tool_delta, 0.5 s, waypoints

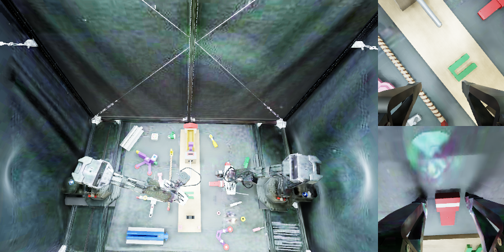R 213 1201 245, -21 98 1, -1 1 -100, 49. L -31 1142 188, 25 94 25, 78 -4 -63, 60. Camera 1216, 2 89 45, 100 -2 0

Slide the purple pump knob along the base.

R499501499499499498459 L500500500500500500500
